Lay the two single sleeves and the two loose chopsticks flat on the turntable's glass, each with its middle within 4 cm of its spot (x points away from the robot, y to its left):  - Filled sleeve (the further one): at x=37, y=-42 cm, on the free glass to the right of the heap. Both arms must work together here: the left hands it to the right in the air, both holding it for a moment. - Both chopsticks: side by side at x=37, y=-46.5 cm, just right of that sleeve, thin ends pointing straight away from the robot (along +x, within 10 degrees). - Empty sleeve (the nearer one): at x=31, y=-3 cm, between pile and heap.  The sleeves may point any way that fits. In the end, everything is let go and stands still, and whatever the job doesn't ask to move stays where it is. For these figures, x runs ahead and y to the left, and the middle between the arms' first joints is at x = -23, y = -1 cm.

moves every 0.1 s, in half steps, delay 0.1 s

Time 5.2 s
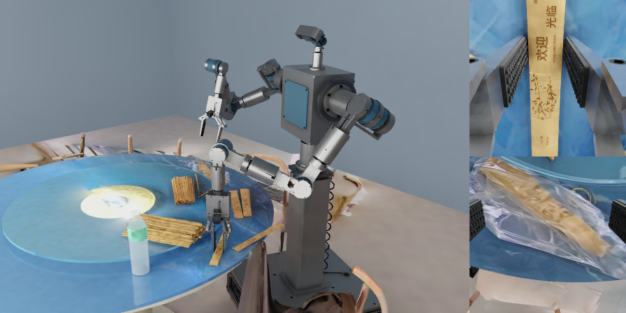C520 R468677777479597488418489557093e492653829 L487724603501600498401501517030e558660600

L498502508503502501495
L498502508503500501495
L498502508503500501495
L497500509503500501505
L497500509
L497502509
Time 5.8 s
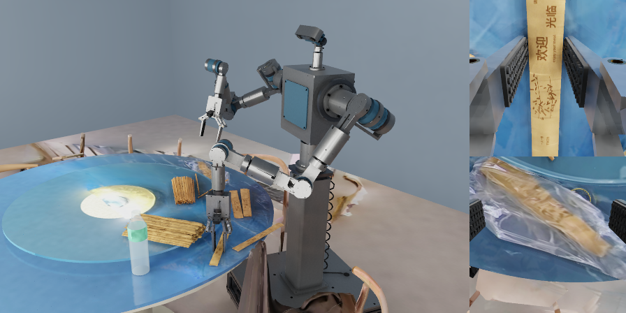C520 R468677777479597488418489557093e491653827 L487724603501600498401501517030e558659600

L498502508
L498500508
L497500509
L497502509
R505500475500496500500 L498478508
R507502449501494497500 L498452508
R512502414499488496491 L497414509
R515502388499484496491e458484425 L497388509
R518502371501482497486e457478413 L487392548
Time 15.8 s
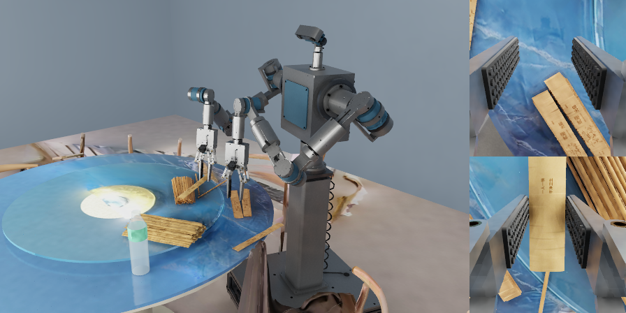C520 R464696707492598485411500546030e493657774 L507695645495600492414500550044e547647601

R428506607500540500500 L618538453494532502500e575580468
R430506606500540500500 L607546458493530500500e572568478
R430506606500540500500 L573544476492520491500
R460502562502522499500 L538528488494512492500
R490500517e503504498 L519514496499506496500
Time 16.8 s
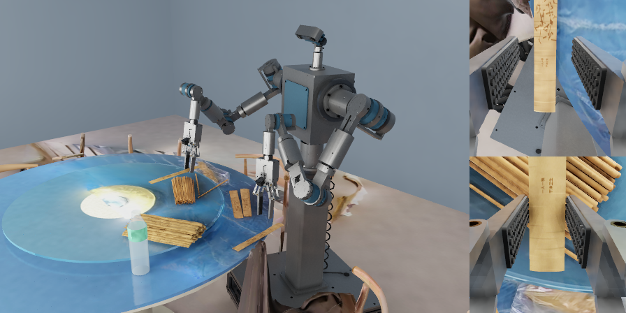C520 R447697732488599489431500572030e491660787 L530706635497599485427508568044e560659591

L502500503
L501498504
L501498504
L501500504e503508508
L502500506e504508509
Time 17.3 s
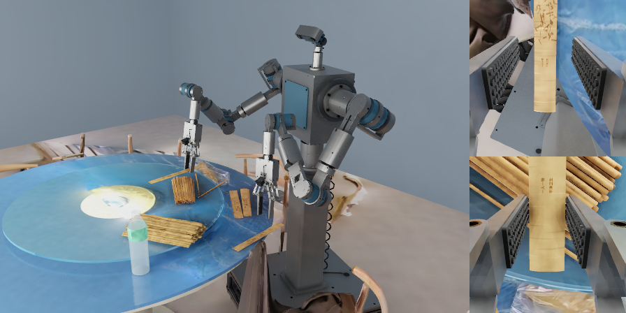C520 R447697732488599489431500572030e491660787 L529706635497599485427508568044e560658591

L502500506
L502500503
L502500503
L501500504e503506508
L501500504e503508508
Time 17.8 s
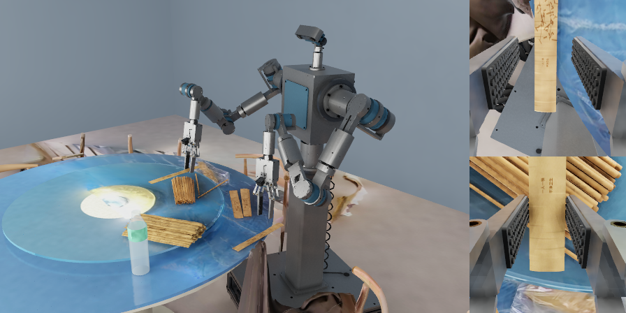C520 R447697732488599489431500572030e491660787 L530706635497599485427508568044e560658591

L502500506
L501500504
L501498504
L501500504e503506508
L501500504e503508508
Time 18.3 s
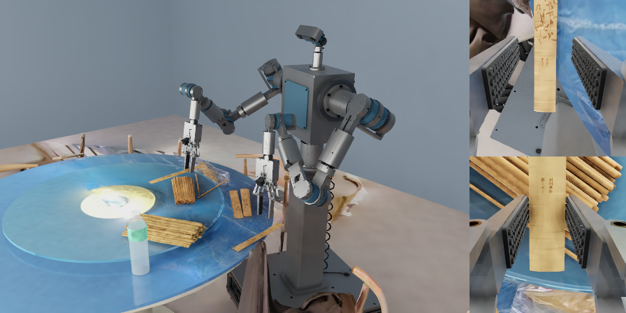C520 R447697732488599489431500572030e491660787 L530706635497599485427508568044e560658591

L502500503
L501500504
L501500504
L502500506e501506509
L502500503
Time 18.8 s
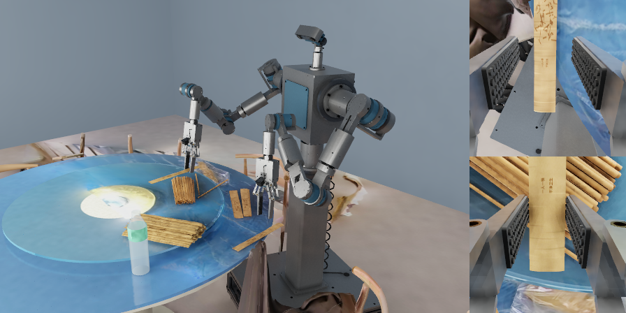C520 R447697732488599489431500572030e491660787 L530706635497599485427508568044e560659591

L501500504
L501498504e502506506
L502498506
L501500504
hold
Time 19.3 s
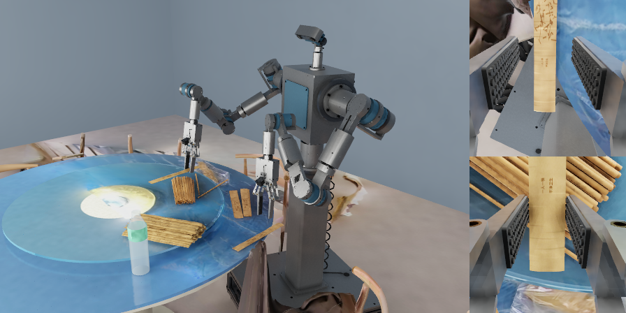C520 R447697732488599489431500572030e491660787 L530706635497599485427508568044e560659591

L501500504e503506508
L502500506e502508511
L502500506
L501498504
hold
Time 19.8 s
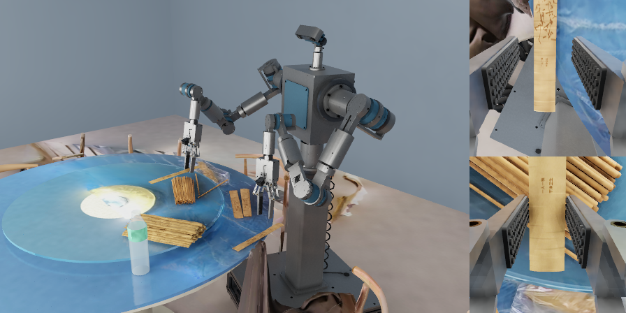C520 R447697732488599489431500572030e491660787 L530706635497599485427508568044e560659591

L502500503e503506508
L501500504e504508509
L502500506
L502500506
L501500504
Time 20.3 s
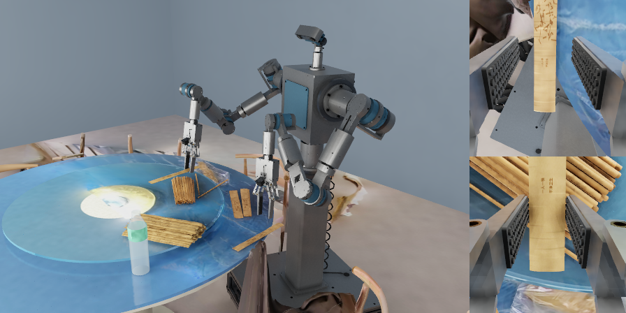C520 R447697732488599489431500572030e491660787 L530706635497599485427508568044e560659591

hold
hold
L501500504
L501500504
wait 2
R488500518498508501500
R477502533498514501500
R460504559500522500500
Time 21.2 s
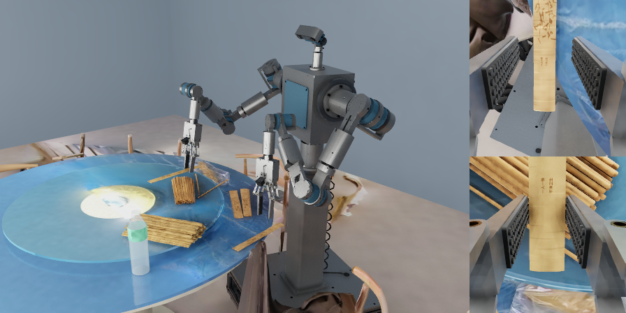C520 R445697734487599489434500575030e491660790 L530706635497599485427508568044e560659591

R447504578500530500500
R437504592501536502500
R434506598500538500500
R444534584500532500500
R453560569500526500500
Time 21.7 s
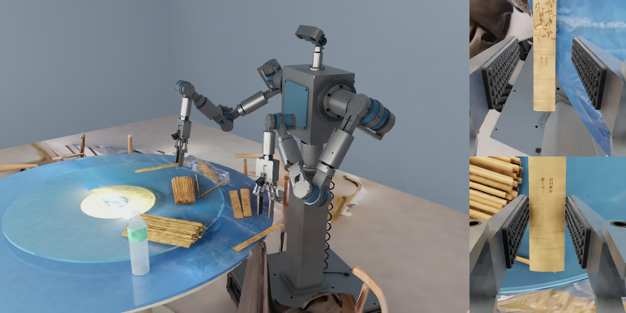C520 R429700757483598493460500592030e491660799 L530706635497599485427508568044e560659591

R477568537500514500500
R495568511
R500550500
R500530500
R500512500500500500514
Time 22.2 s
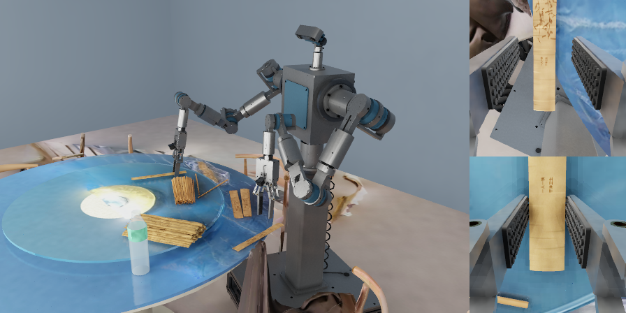C520 R426714761483598494466500594030e496664804 L530706635497599485427508568044e560659591

R500502500500500500512
R500500500500500500509
hold
hold
hold
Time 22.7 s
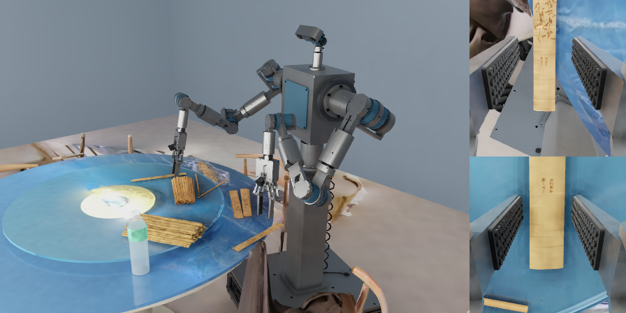C520 R426715761483598494466500594040e495664804 L530706635497599485427508568044e560659591

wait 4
R500478500
R500454500502498499500
R520432486504482495500
R538416474505468494500
R570448450505466494500
R598484431505468494500
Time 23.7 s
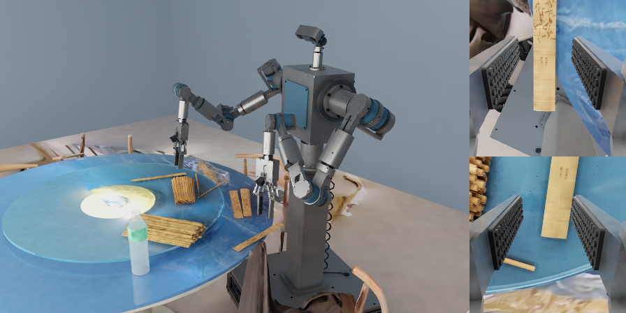C520 R438700754489599495447498585041e491660798 L530706635497599485427508568044e560659591

R609500423506466491500
R608500424504466492500
R609500423505466494496
R609500423507466493500
R601502428505468494500
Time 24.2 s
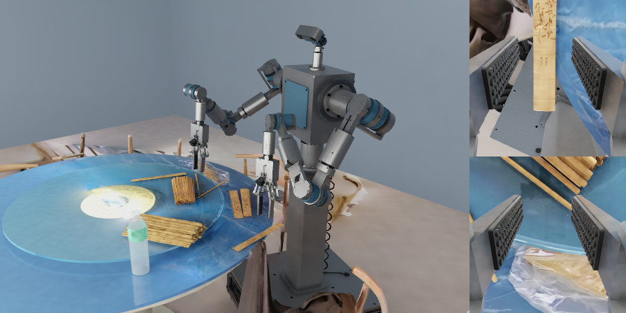C520 R464700736496600499425498567038e494662787 L530706635497599485427508568044e560659591

R593506434504472495500
R562520455504482495500
R531532479502490496500e510510500
R512520492e501506512
R503506501
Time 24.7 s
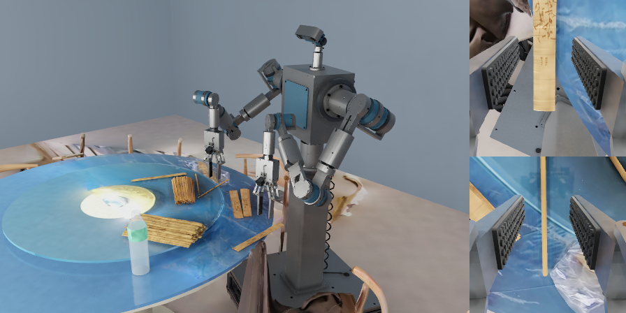C520 R478704726500600500416499554037e498665779 L530706635497599485427508568044e560659591

hold
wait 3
R502516499500500500495
R506532501500500500495
R505542504500500500490
R504546502500500500490
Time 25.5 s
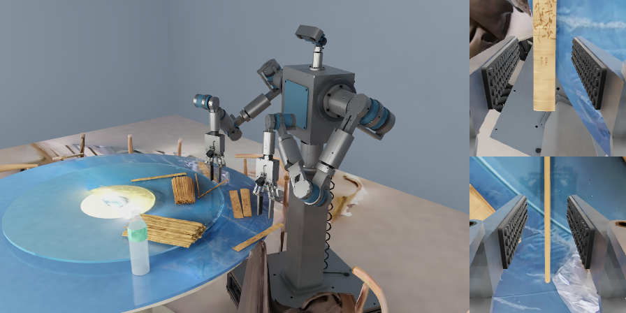C520 R478710726500600500416500554030e500667781 L530706635497599485427508568044e560659591

R503534501500500500490
R500520500
R498514501
R501512502
R500506500
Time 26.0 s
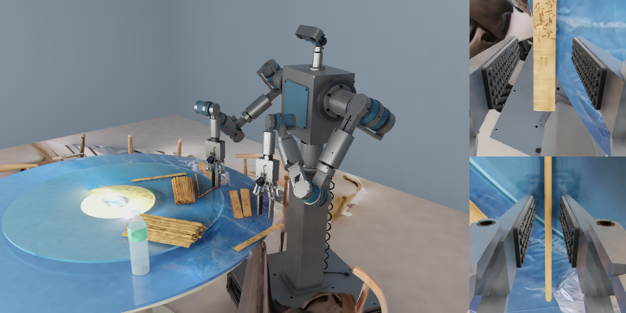C520 R478715726499600500416500554021e502669784 L530706635497599485427508568044e560659591

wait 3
R500500500
R500496500
R500498500500500500495
R500500500500500500495
R500500500500500500492
R500500500500500500492
R500500500500500500493
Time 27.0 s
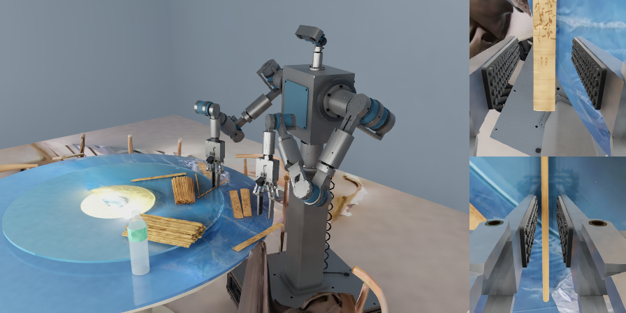C520 R477715726499600500416499554012e502669784 L530706635497599485427508568044e560659591

R503500501500500500495
R503500501500500500495
R500500500500500500495
R500500500500500500495
hold
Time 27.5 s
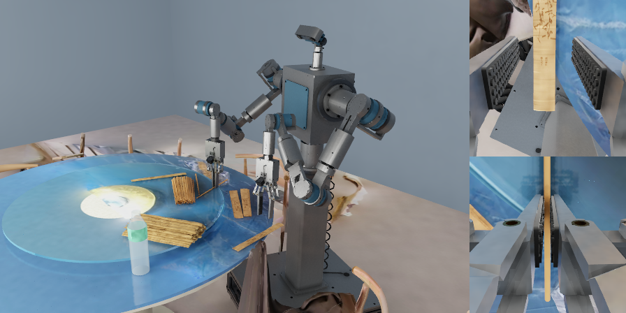C520 R478715726499600500416499554004e502669784 L530706635497599485427508568044e560659591

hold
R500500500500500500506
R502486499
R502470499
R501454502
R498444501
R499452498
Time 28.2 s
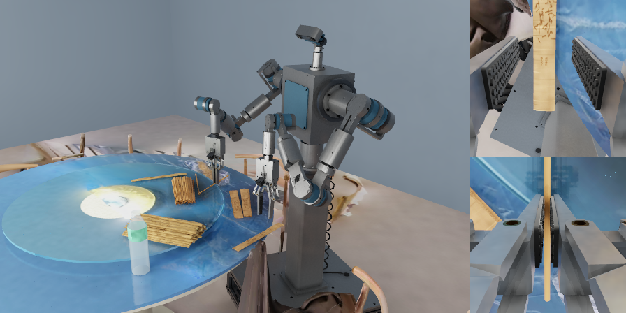C520 R478707727500600501416500554001e500667782 L530706635497599485427508568044e560659591

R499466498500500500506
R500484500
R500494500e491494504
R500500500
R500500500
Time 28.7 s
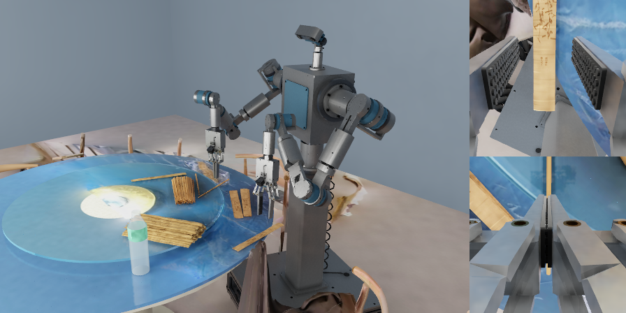C520 R479703726500600500416500554000e498664780 L530706635497599485427508568044e560659591

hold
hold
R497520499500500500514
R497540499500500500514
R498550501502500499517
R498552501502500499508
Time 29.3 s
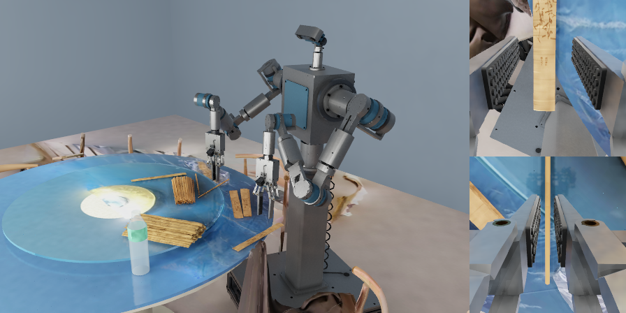C520 R478709726500600500416500554014e499666782 L530706635497599485427508568044e560659591

R500536500500500500505
R501522502
R500514500
R500510500
R500504500
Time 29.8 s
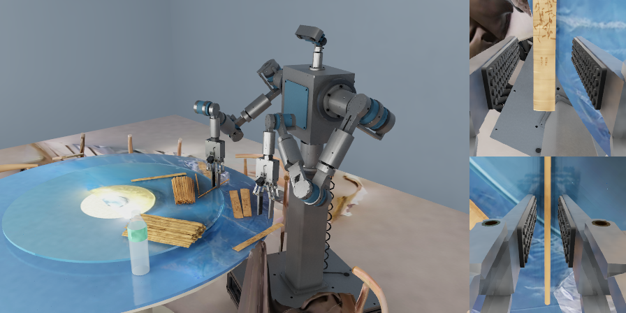C520 R478715726500600500416500554018e501668784 L530706635497599485427508568044e560659591

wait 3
R500502500
hold
R500500500500500500495
R500500500500500500495
R500502500500500500495
R500502500500500500494
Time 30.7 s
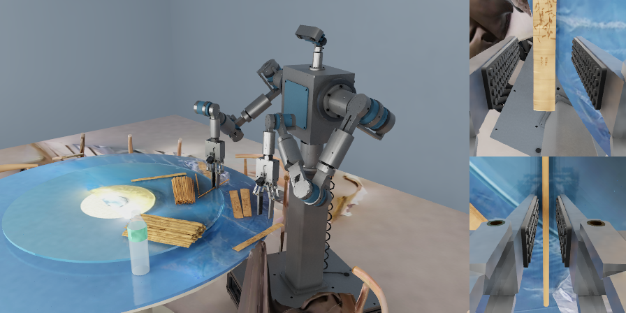C520 R478715726499600500416499554015e501668784 L530706635497599485427508568044e560659591

R500500500500500500495
R502500499500500500495
R502500499499500498495
R500500500499500498495
R502500499500500500495
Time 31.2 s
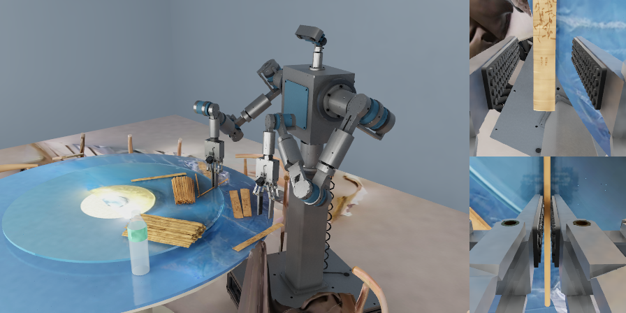C520 R477715726499600500416499554005e501668785 L530706635497599485427508568044e560659591

R502502499500500500495
hold
R502500499500500500507
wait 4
R503498501
R502496499
R502482499
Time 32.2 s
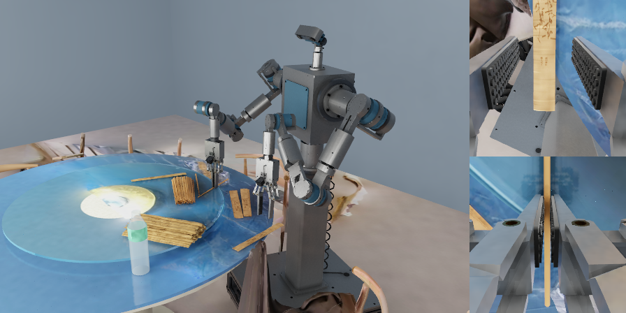C520 R478715726499600500416499554005e501668784 L530706635497599485427508568044e560659591

R500470500
R500456500
R500446500
R499454498
R499466498
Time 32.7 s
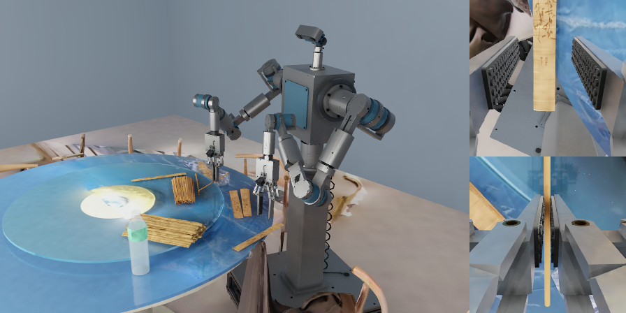C520 R478705727500600501416500554005e498665781 L530706635497599485427508568044e560659591

R500482500
R500494500
hold
hold
R481500511500506500500
R461500522500510500500
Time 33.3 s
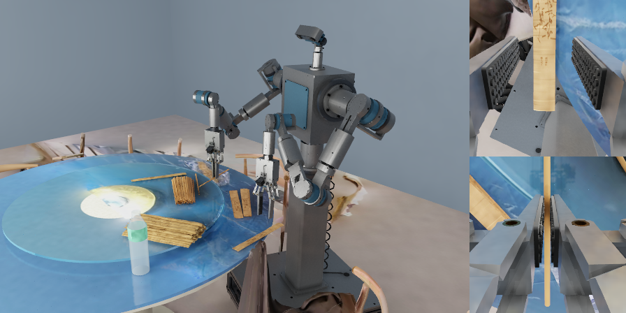C520 R477703727500600500416500555005e496663782 L530706635497599485427508568044e560659591

R433498541500516500500
R411498554500522500500
R396498561500528500500
R390498566500528500500
R388496567500528500500
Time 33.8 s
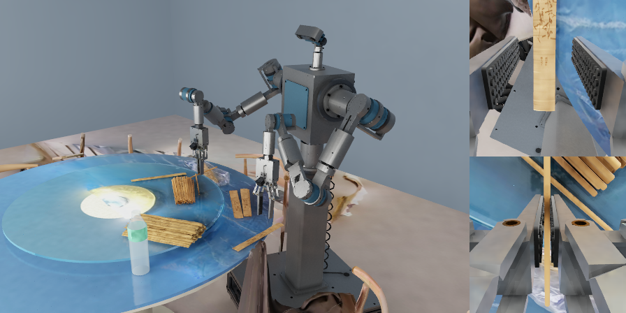C520 R451702742501600500431500573005e488657790 L530706635497599485427508568044e560659591

R388496567500528500500
R390496566500528500500
R390496566501528502500
R388496567501528502500
R388496567500528500500
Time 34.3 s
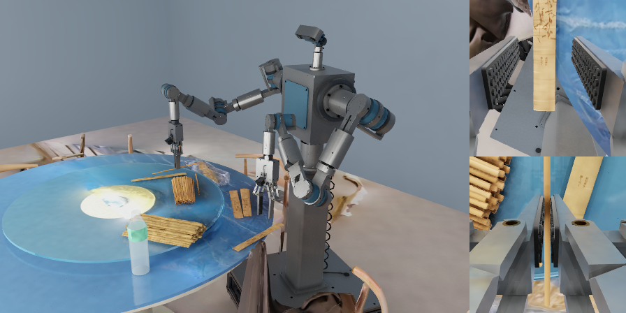C520 R425702758501600501450500587005e480647795 L530706635497599485427508568044e560659591

R395508562500528500500
R400522559500526500500e474448479
R442546535500514500500e493484478
R484566509
R498554501
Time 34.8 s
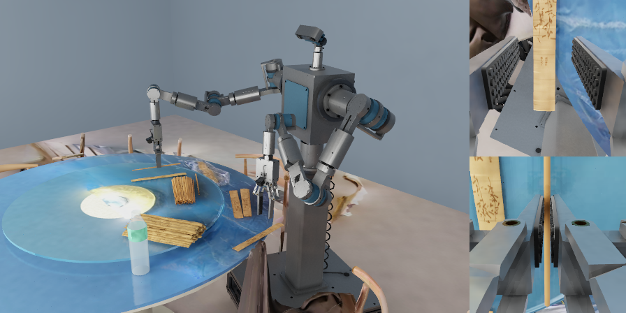C520 R405710769500600500465500594005e475638794 L530706635497599485427508568044e560659591

R500534500
R502514499500500500514
R500504500500500500508
R500500500500500500505
hold
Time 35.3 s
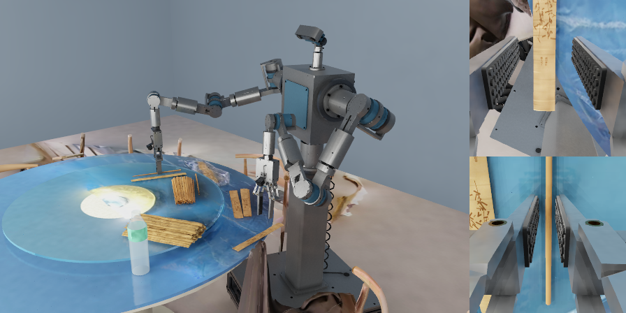C520 R405715769501600500466500594014e476640794 L530706635497599485427508568044e560659591

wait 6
R500478500500496500500
R500454500500494500500
R508438497500468500504
R515430494500442500500
R554452483498434501508
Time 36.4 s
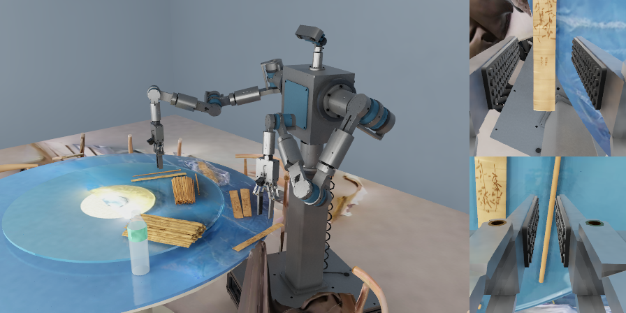C520 R408704769502600501443500582016e476640795 L530706635497599485427508568044e560659591

R591478470498432501506
R611498468502430499509
R611502468502430499506
R608504467500430500509
R608502467500430500506e537548504
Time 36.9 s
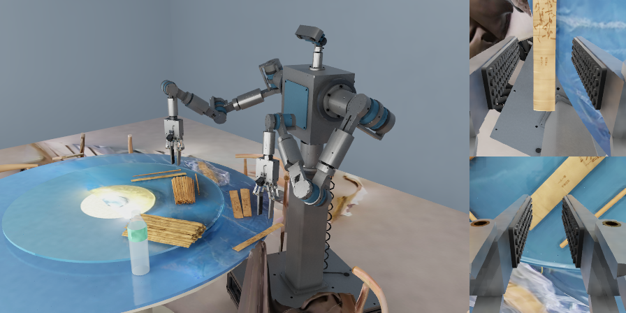C520 R434700759500600500405500530027e483651799 L530706635497599485427508568044e560659591

R602506469500434500508e533542499
R597510468500438500505
R561522480502460499505
R529532492502482499500
R511520498
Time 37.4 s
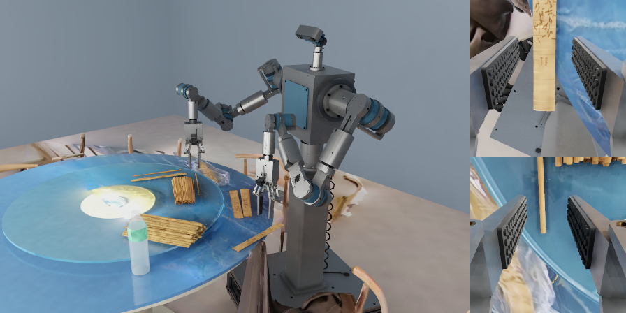C520 R453704754500600501401500486034e490659800 L530706635497599485427508568044e560659591

R504506499
hold
hold
R499516496500500500495
R499532491500500500495
R500542493499500498494
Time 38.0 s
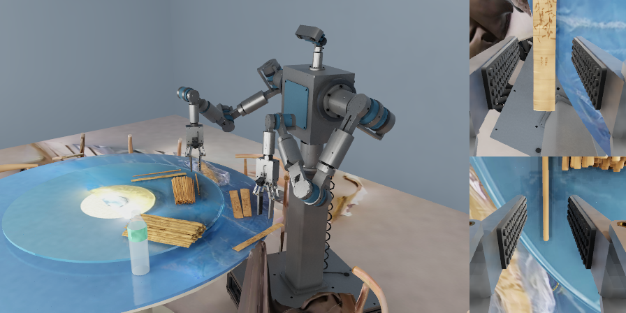C520 R453707753500600501401500486031e492661801 L530706635497599485427508568044e560659591

R501544494499498498494
R502532499500498500494
R502520499500500500494
R500514500
R500512500
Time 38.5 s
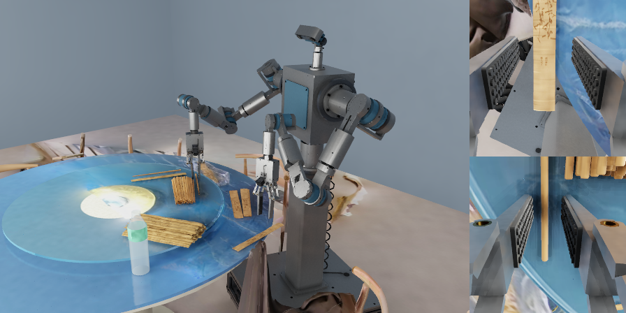C520 R453715752500600500401500485022e495664802 L530706635497599485427508568044e560659591

R500506500
hold
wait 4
R500500500500500500495
R500500500500500500495
R500502500500500500494
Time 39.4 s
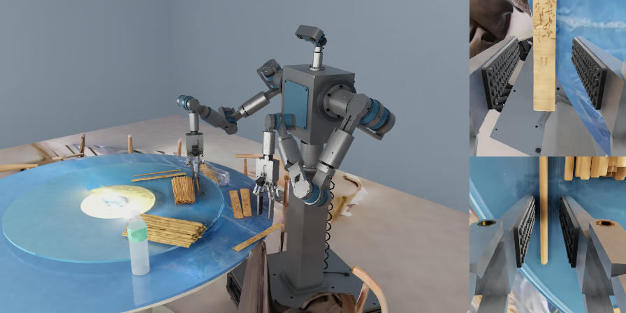C520 R453715752500600500401500485018e495664802 L530706635497599485427508568044e560659591

R501502502500500500494
R501500502500500500494
R503500501500500500494
R503502501500500500495
R502502499500500500495
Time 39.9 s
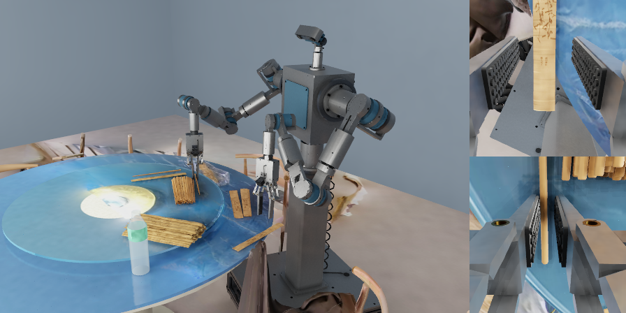C520 R452715752499600499401499484011e495664802 L530706635497599485427508568044e560659591

R501500502502500499495
R501500504502502499495
R500498500500500500495
hold
hold
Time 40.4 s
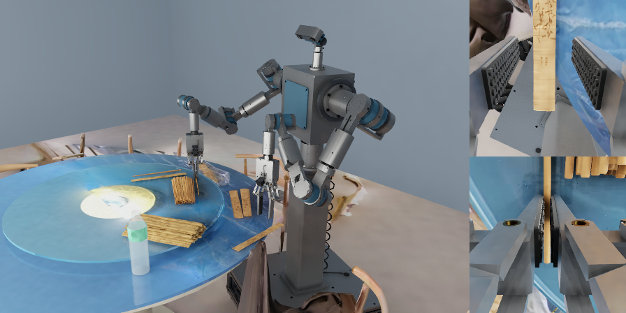C520 R453715752500600500401500485004e495664802 L530706635497599485427508568044e560659591

R501500502500500500507
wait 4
R500498500
R500496500
R500482500
R500470500
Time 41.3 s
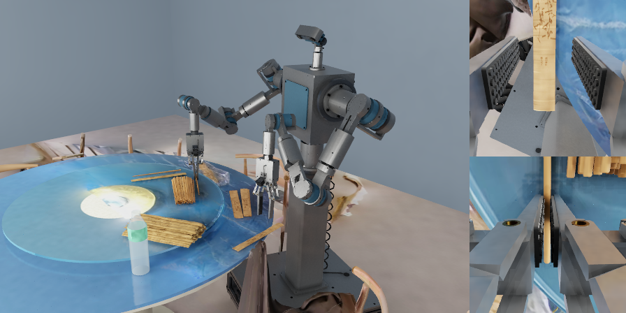C520 R454714753501600501401501485005e494664802 L530706635497599485427508568044e560659591

R497454499
R497446499
R499454498
R499466498
R500484500
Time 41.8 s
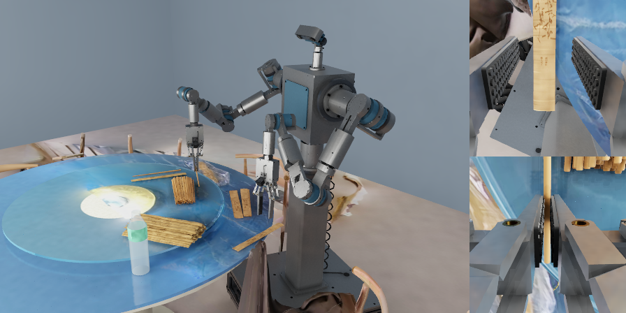C520 R453703753501600501401501485005e491660800 L530706635497599485427508568044e560659591

R500496500
hold
hold
R489500505500514500500
R478498510500526500500
R465498519500542500500
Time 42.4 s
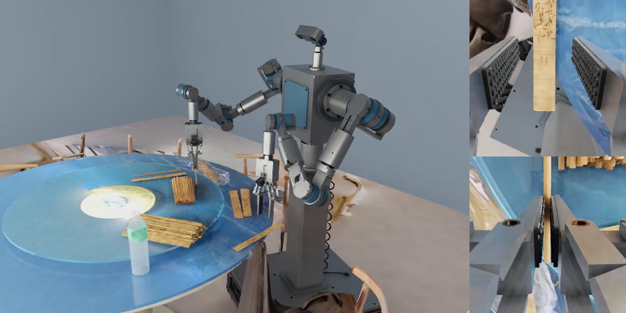C520 R451702754500600501400500494005e489659799 L530706635497599485427508568044e560659591

R452498526500556500500
R446498527500564500500
R442496528500568500500
R441496531500568500500
R441496531500566500500
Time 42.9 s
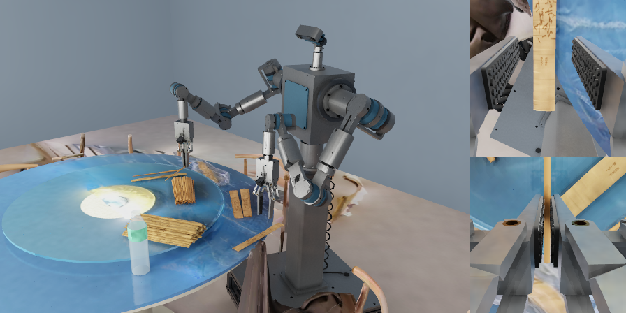C520 R437702761501600501415500552005e487656797 L530706635497599485427508568044e560659591

R438498530500566500500
R437500531501568502500
R446510527501566502500
R454518522498564501500
R472544512498536501500
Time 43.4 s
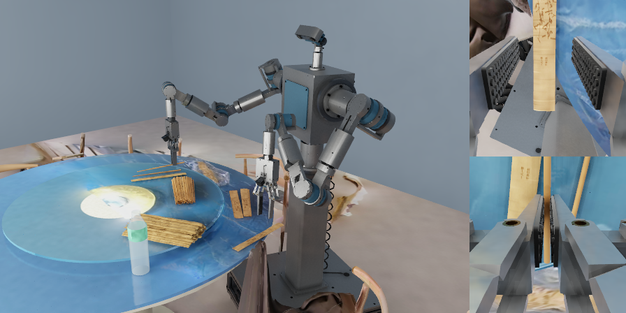C520 R423704769500600501462499593005e484652795 L530706635497599485427508568044e560659591

R486566507500506500500
R498556504
R500534500
R499514498500500500514
R500504500500500500508
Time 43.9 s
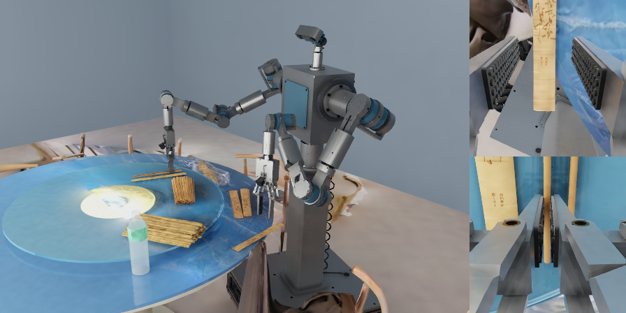C520 R420714770500600501466500594008e486654795 L530706635497599485427508568044e560659591

R500500500500500500505
hold
hold
hold
hold
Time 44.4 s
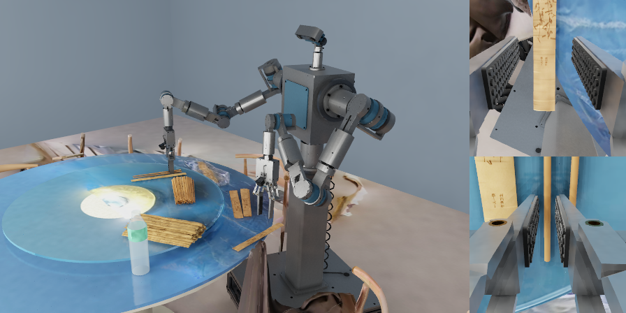C520 R420714770500600501466500594014e485653795 L530706635497599485427508568044e562660591

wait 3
R500478500500500500504 L499522496
R500454500 L502544492
R503428501500500500540 L503560491503500501500e554546502
R504410502500500500540 L500568490e560546500
R508426504500500500540 L504558495501500504500
R513448505500500500533 L506542501
